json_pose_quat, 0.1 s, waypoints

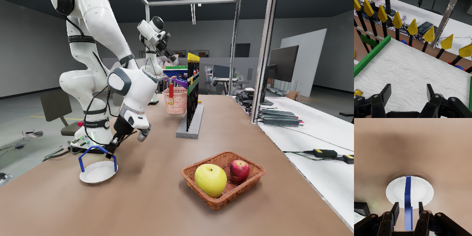R 205 -756 108, -49 -8 -87, 16 -99 0, 39. L 337 50 475, 67 14 -73, 38 -91 17, 69. Camera 556 -1301 454, -14 94 -32, 99 14 0
{"right": {"position": [0.205, -0.756, 0.108], "rotation": [0.021, 0.963, 0.077, -0.258], "gripper": 0.039}, "left": {"position": [0.337, 0.050, 0.475], "rotation": [0.007, 0.904, 0.212, 0.371], "gripper": 0.069}}

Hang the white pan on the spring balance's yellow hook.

{"right": {"position": [0.199, -0.754, 0.105], "rotation": [0.017, 0.964, 0.078, -0.255], "gripper": 0.000}, "left": {"rotation": [0.007, 0.904, 0.207, 0.373], "gripper": 0.070}}
